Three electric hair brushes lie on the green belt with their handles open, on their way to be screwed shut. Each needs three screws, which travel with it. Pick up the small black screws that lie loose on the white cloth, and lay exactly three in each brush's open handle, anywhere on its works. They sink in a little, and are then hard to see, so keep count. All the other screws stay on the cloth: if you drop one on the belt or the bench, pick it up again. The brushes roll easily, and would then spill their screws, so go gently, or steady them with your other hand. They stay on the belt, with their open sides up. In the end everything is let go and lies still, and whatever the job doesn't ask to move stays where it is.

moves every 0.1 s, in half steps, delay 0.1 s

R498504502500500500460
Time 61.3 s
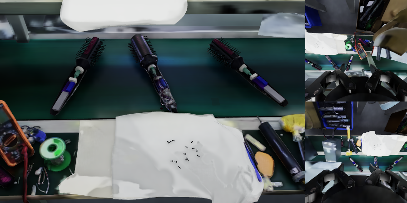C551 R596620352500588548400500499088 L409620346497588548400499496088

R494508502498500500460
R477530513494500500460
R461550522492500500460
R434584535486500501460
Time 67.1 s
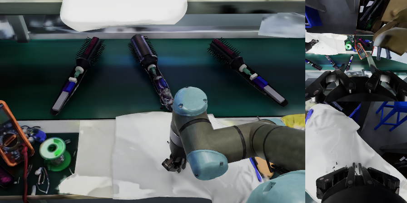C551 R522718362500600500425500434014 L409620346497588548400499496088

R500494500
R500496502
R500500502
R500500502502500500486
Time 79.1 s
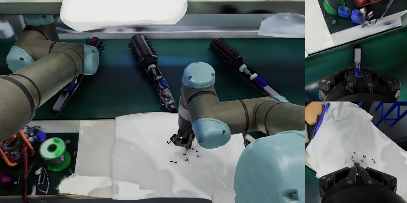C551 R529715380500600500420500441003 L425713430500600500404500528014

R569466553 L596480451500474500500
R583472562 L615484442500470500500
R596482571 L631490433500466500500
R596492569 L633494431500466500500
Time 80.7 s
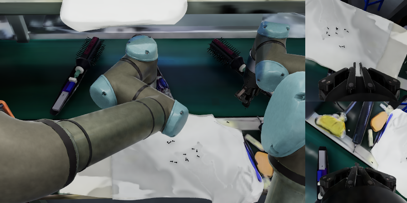C551 R581709417500600500419500441000 L497709394500600500407500462014

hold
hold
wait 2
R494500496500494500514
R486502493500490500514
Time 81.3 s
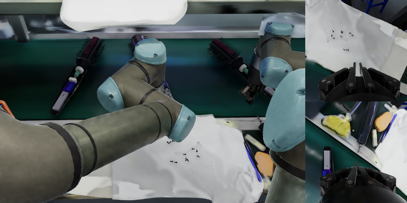C551 R582709418500600500419500441000 L500709393500600500408500460014

R451508472500464500514
R420512456500444500500
R397518441500426500500
R399518441500428500500
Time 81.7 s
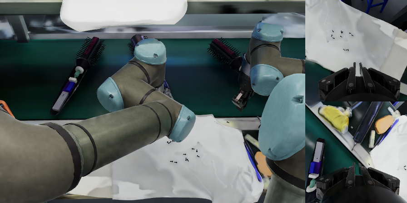C551 R573712413500600500436500423014 L500709393500600500408500460014

R430512459500448500500
R459504478502472500500
R488500495502492500500
R494498496
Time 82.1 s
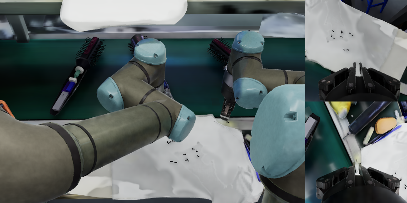C551 R561714406500600500461500408014 L500709393500600500408500460014

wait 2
R504500500
R508502500
R520514497
R528522497
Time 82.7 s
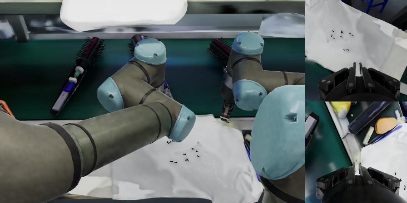C551 R561714406500600500462500408014 L500709393500600500408500460014

R522522497
R510514498
R502508500
R502504500
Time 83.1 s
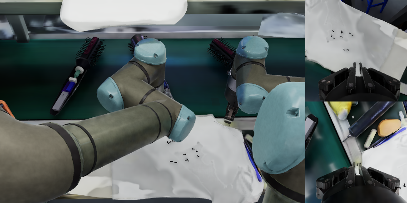C551 R565717405500600500462500408014 L500709393500600500408500460014

R500504500
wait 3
R500502500
R500504500
R500504500
R500504500
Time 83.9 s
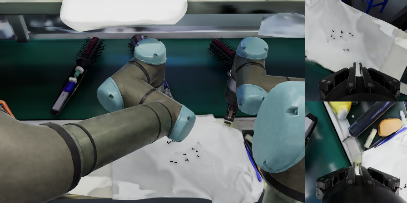C551 R565718405500600500462500408014 L500709393500600500408500460014

R500504498
R500504498
R500504498
R500504500
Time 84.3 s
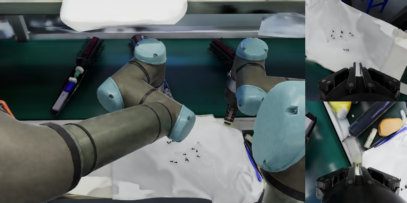C551 R565718405500600500462500408014 L500709393500600500408500460014

R500506500
R500500500
R500500500
hold
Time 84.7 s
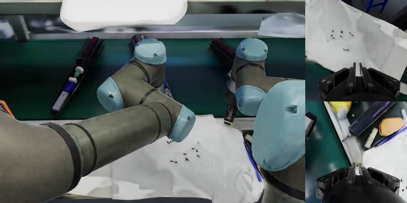C551 R565719405500600500462500408014 L500709393500600500408500460014

R500498502
hold
hold
hold
